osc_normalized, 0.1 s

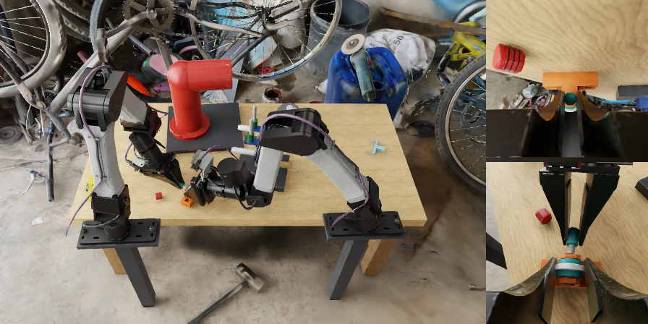R 160 151 442, 42 87 -26, 90 -44 -1, 34. L 183 189 440, -24 -39 -89, 85 -52 0, 14. Camera -578 26 1402, 66 -3 -75, -4 -100 0

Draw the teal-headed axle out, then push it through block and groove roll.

[0.001, -0.002, -0.001, 0.000, 0.000, 0.000, 1.00, 0.000, -0.010, 0.001, 0.010, -0.011, 0.002, 1.00]
